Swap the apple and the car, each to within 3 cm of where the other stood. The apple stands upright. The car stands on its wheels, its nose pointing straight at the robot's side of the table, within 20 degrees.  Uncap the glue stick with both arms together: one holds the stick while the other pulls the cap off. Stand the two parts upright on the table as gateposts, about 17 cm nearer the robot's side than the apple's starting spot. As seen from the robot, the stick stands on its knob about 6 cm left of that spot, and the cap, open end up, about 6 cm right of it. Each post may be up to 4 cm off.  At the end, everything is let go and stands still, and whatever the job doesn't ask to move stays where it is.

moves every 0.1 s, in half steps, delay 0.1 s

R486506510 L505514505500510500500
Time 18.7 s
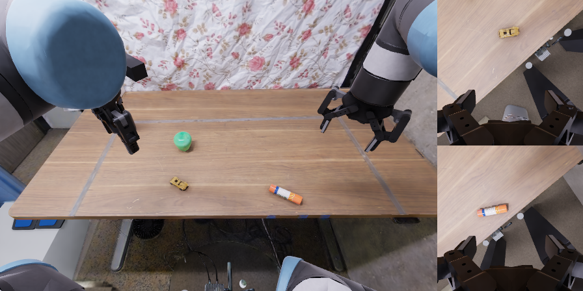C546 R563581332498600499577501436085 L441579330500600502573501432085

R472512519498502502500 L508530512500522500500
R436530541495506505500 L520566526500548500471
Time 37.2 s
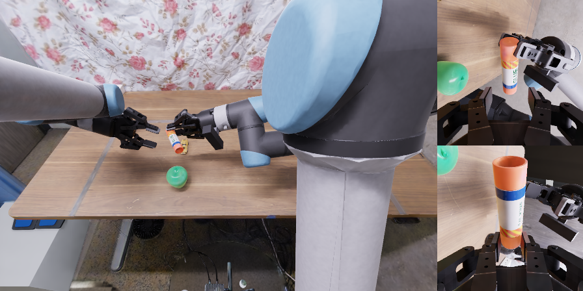C546 R453611376407536511463409483025 L445606362593535489536409518046

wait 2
L513504498
L523510496500498502500
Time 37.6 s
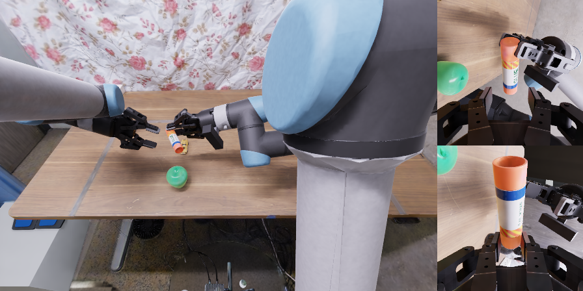C546 R453611376407536511463409483025 L446606362593535490536409518046

L550518495
L564522493
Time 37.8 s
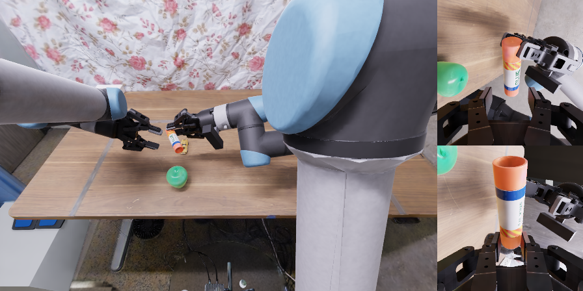C546 R453611376407536511463409483025 L449608361593535490537409519046

L566520493
L554514493
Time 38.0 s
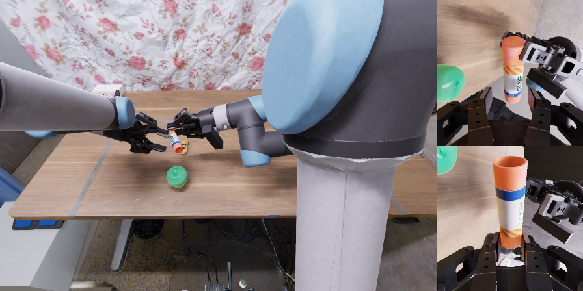C546 R453611376407536511463409483025 L455611361593535490537409519046

L533504498
L518500499
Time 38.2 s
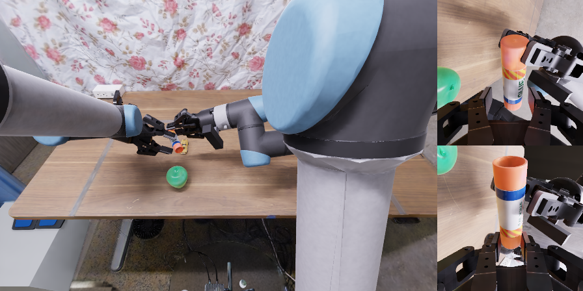C546 R453611376407536511463409483025 L459612360593535490537409519046

L506498501
L504498499
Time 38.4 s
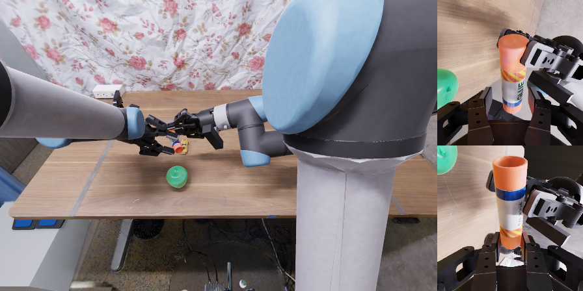C546 R453611376407536511463409483025 L459612360593535490537409519046

L504498499
L504496501
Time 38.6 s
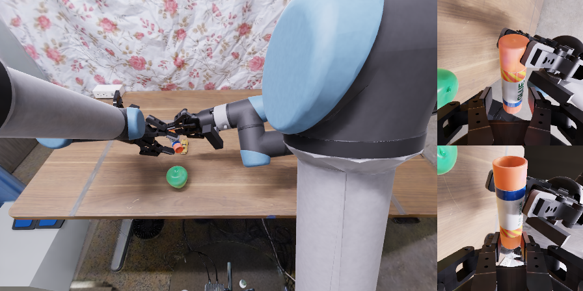C546 R453611376407536511463409483025 L459612360593535490537409519046

L504496501
hold
hold
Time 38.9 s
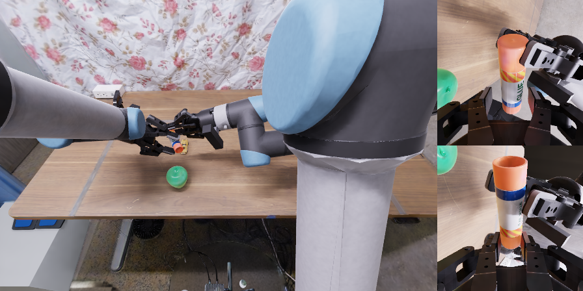C546 R453611376407536511463409483025 L460612360593535490537409519046

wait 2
L500498500500500500460
L500500500500500500460
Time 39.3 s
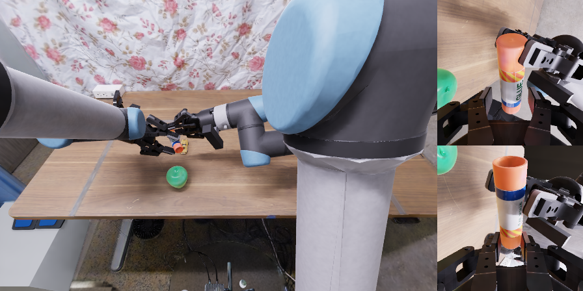C546 R453611376407536511463409483025 L460612360593535490537409519045

L500500500500500500460
L500500500500500500470
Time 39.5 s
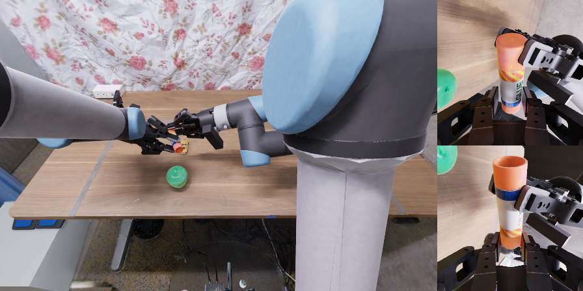C546 R453611376407536511463409483025 L460612360593535490537409519025

R497500504 L500500500500500500475
R497500506 L500500500500500500475
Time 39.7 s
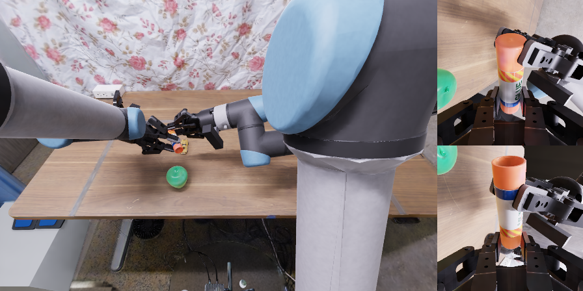C546 R453611376407536511463409483025 L460612360593535490537409519025

R494500509 L500500500500500500475
R496502509
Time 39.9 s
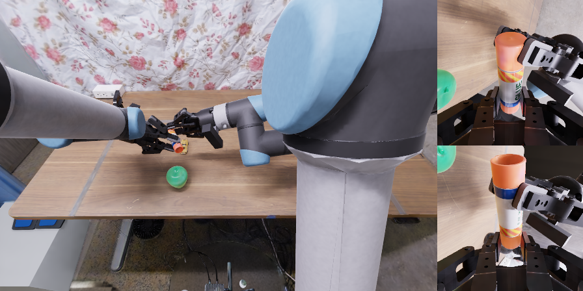C546 R453610377407536511463409483025 L460611360593535490536409518025

R491504519
R487504526
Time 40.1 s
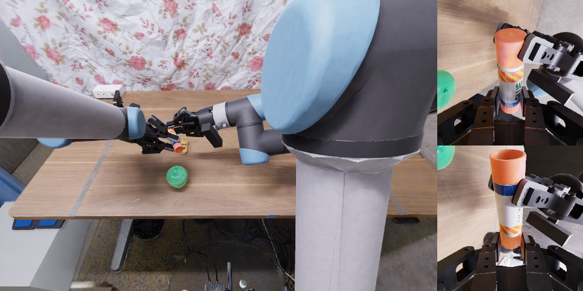C546 R452610378407536511463409482025 L460611360593535491536409518025

R482504533 L498504498
R482506535 L498504498
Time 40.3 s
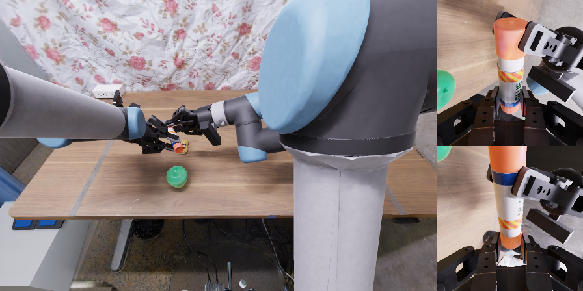C546 R451610381407536511463409482025 L460611360593535490536409518025

R487506526
R493508517
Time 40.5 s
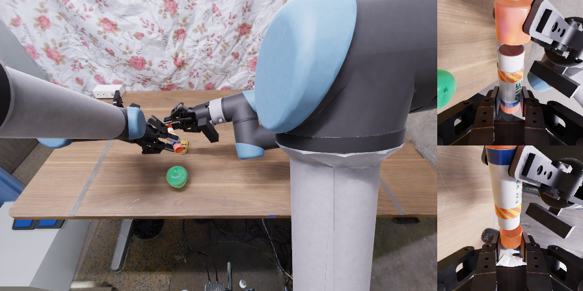C546 R449610384407535511463409482025 L460611360593535490537409518025

R499508506
R500510502
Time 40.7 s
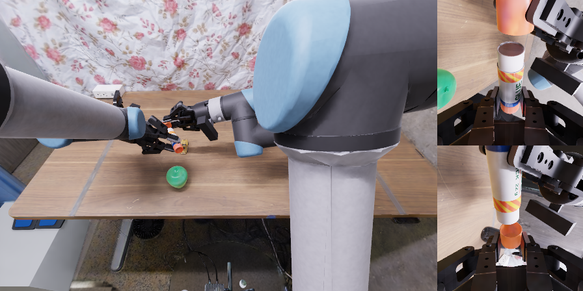C546 R449610384407535511463409482025 L460611360593535490537409519025

R500510500
R500510500
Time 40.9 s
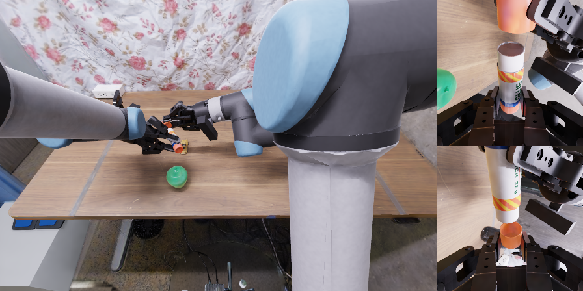C546 R449610384407535511463409482025 L460612360593535490537409519025

R500510500
R500508500
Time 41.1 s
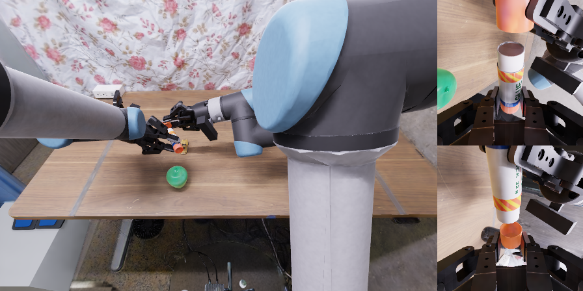C546 R449610384407535511463409482025 L460612360593535490537409519025

R500506500
hold
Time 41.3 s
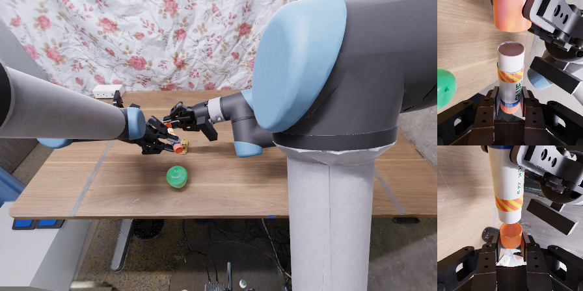C546 R449611385407536511463409483025 L460612360593535490537409519025

hold
hold
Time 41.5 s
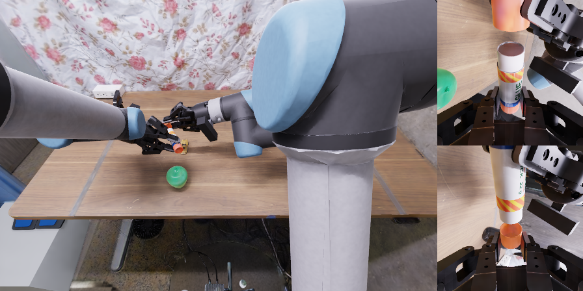C546 R449611385407536511463409483025 L460612360593535490537409519025

hold
R519492507 L483492493
R536484515 L464482483
R555488510485500495490 L449486477517504505490
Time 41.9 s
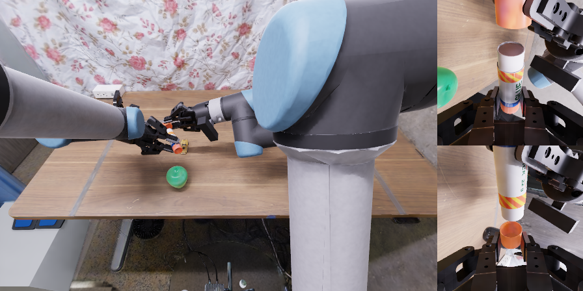C546 R452610386407536511463409483025 L457611359593535490537409519025

R559498498470502488490 L445494476533506510490
R556524469447504478490 L454520484558510516490
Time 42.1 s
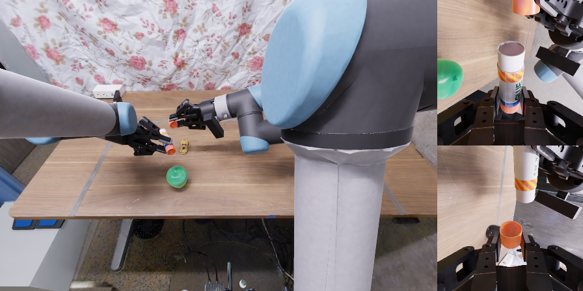C546 R457611386408539507460409491025 L452611356592538491539409511025

R550542450434506472490 L463536489571512521490
R544556437422508468490 L470550495583516525490
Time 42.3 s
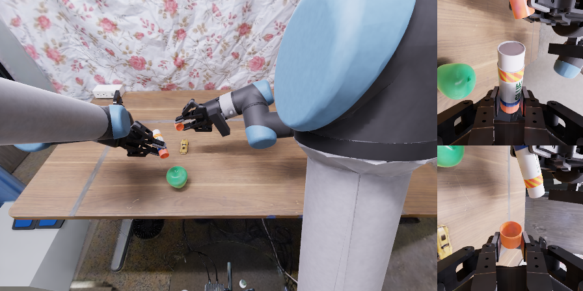C546 R461615381412548500452413511025 L449614355589545497545411490025

R544554437420508468490 L470548495585516525490
R541554438422508468490 L470548495585514525490
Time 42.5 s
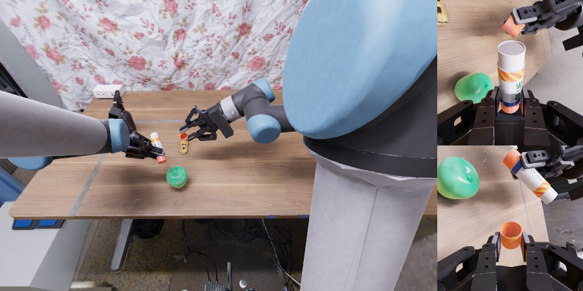C546 R465621375418555488444424534025 L446619355585552505550421465025

R543552439422508470490 L472548495585514523490
R543554439422508468490 L470552495583514525490
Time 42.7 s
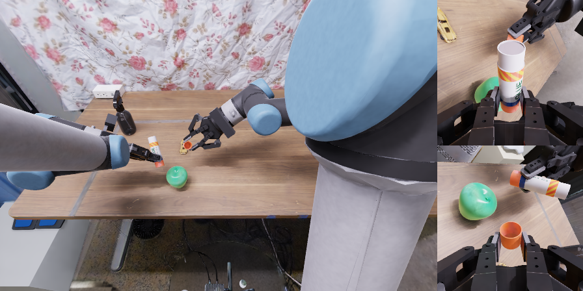C546 R468626369423559475438441552025 L443624354582555517554437444025

R543556439420508468490 L470552495583516525490
R541558442424508468490 L471552493581514525490
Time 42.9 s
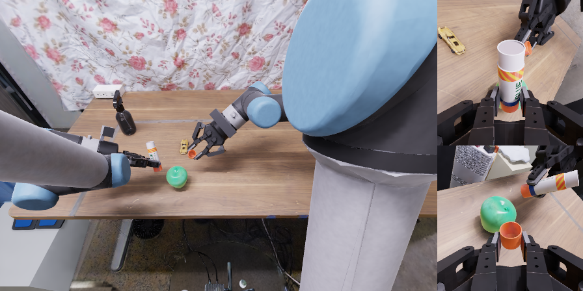C546 R472631363429559462434463566025 L441629353578556527555459427025

R538560446428508471490 L473552493577514522490
R529564463449506481490 L481560495558510516490
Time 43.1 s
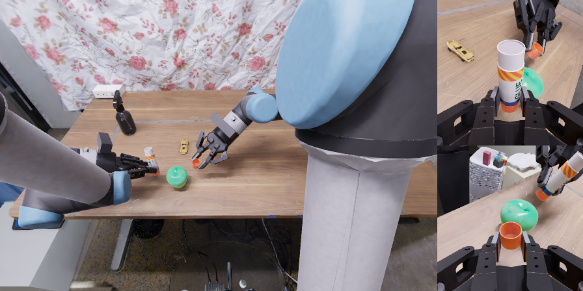C546 R475637357433555450434485573025 L438633353576553538554483417025

R520568479466504488490 L486566498539508511490
R509556495487502496490 L496558499517504505490
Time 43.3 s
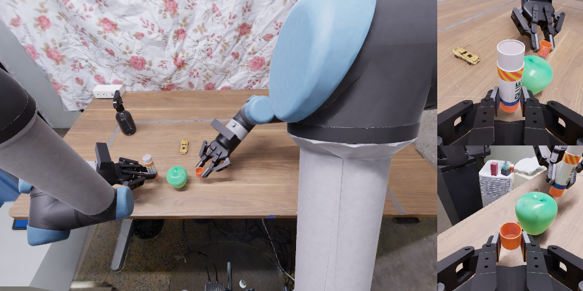C546 R477643354435551444434497575025 L437639352575551543552497414025

R504544501494502497490 L498548502508502501490
R503524505 L502526502
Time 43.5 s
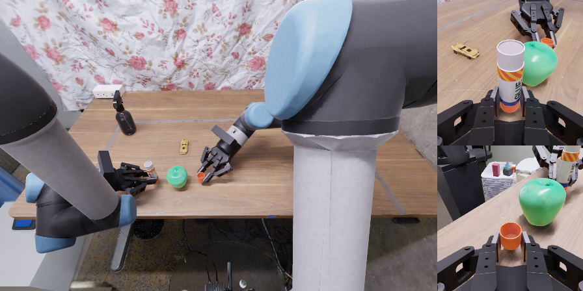C546 R477648354435551443434500575025 L436644352575550544551500414025

R502514502 L500514502
R502502502
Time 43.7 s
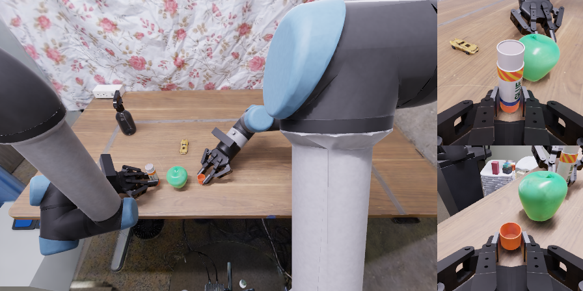C546 R478649354435551444434500576025 L436646352575550544551500414025

R502500500
hold
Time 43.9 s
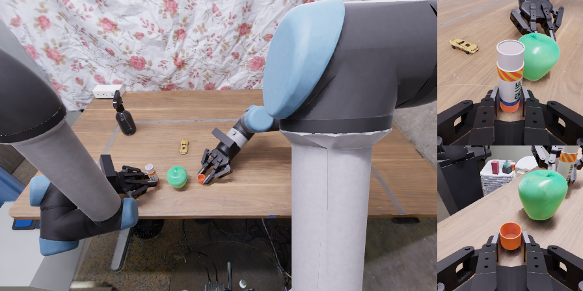C546 R478649354435551444435500576025 L436646352575550544551500414025

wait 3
R502498502500500500527 L502500502500500500527
R502498502500500500527 L502500502500500500527
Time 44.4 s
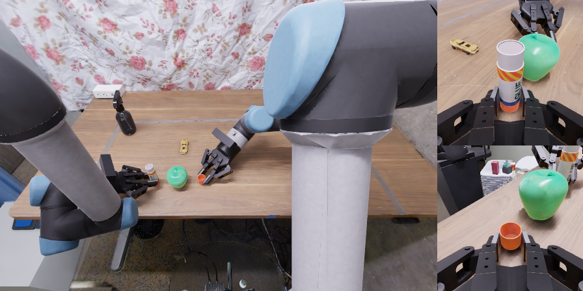C546 R478649354435551444435500576025 L436646352575550544551500414025

R507490507500500500527 L494492497500500500527
R512484512500500500518 L485484491500500500520
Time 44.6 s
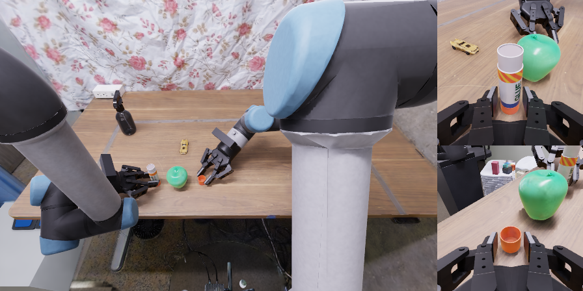C546 R478649354435551443435501576046 L436646352575550544551500414044

R530462528500500500506 L467462480500500500508
R542446538 L452446471
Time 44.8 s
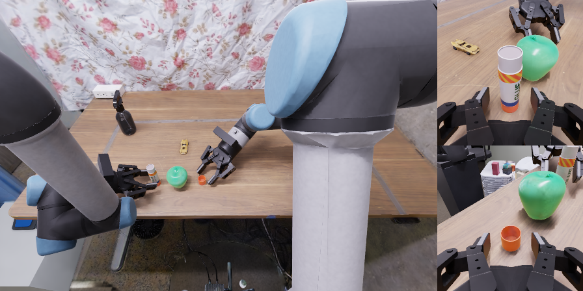C546 R480647356435550443435501576051 L434644351575550544551499414052

R552430548 L439432465
R554428548 L438430462
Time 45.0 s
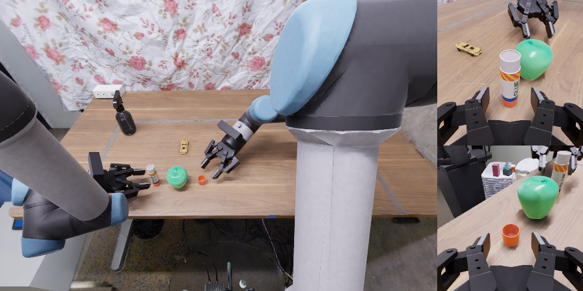C546 R484641360435550443435501576052 L429638348575550544551499414052

R544442540502500500533 L450444471502500502533
R531458530502500500533 L465460480502500502533
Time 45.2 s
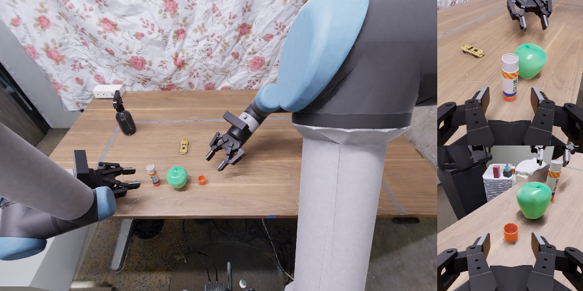C546 R489636364435550443435501576053 L424632345575550544551499414052

R514478515502500500531 L483482491500500500533
R505486507502500500519 L492490497500498500521
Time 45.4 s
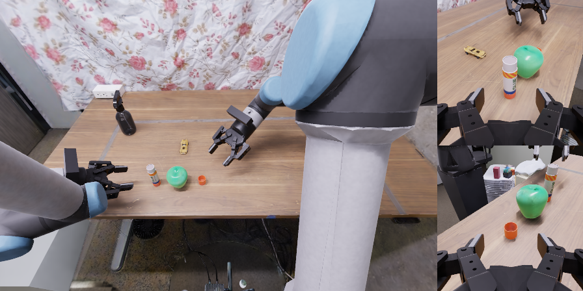C546 R491634365435550443435501576078 L422630343575550544551500414076

R500494502502500500506 L498498500500498500509
R500496502
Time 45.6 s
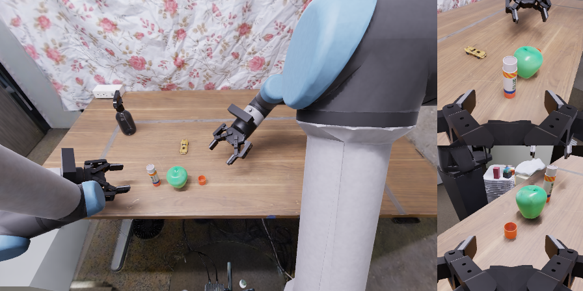C546 R491633365435550443435501576085 L422630344574550544551500414085

R500496500
R500496500
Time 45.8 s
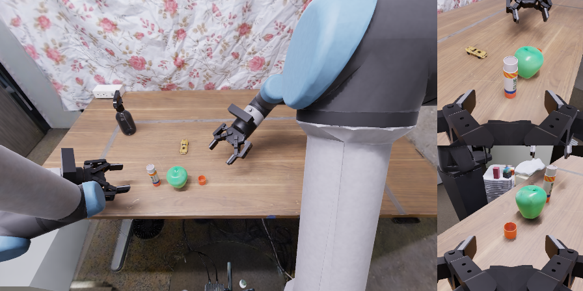C546 R491633365435550444435500576085 L422630344574550544551500414085

hold
hold
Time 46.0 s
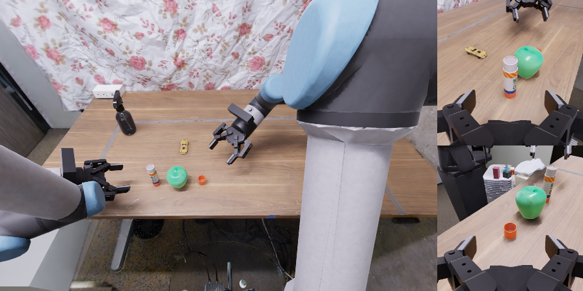C546 R491633365435550444435500576085 L422630344574550544551500414085

hold
hold
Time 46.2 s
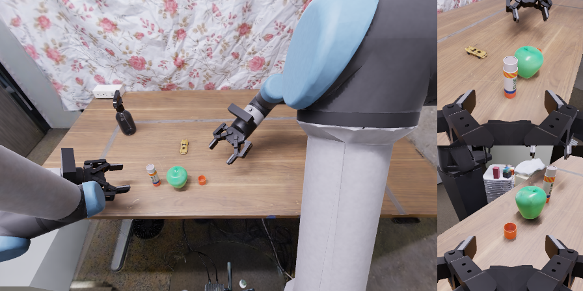C546 R491633365435551444435500576085 L422630344574550544551500414085

hold
hold
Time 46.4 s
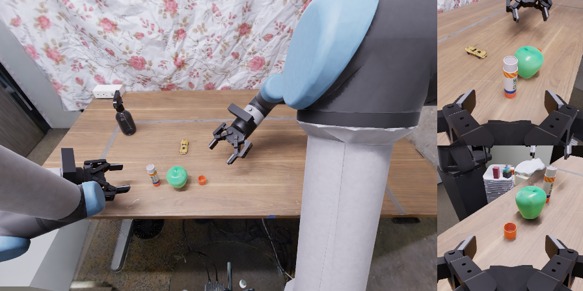C546 R491633365435551444435500576085 L422630343574550544551500414085

hold
hold
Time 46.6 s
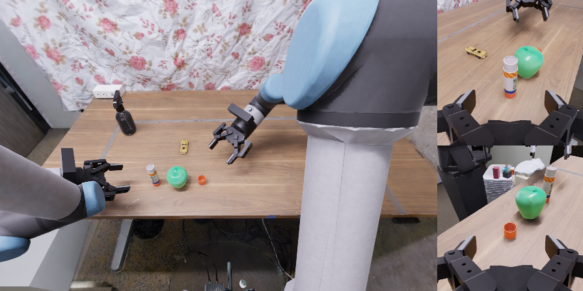C546 R491633365435551444435500576085 L422630343574550544551500414085

hold
hold
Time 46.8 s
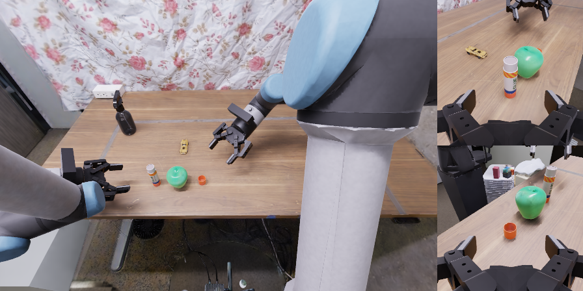C546 R491633365435551444435500576085 L422630343574550544552500414085

hold
hold
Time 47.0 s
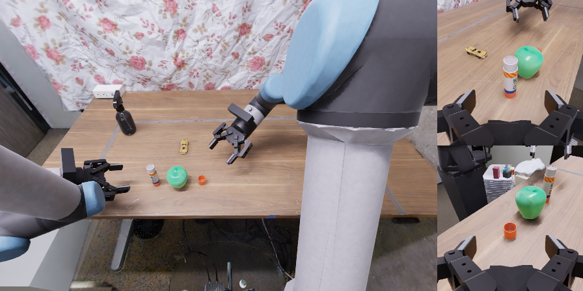C546 R491633365435551444435500576085 L422630343574550544552500414085

done
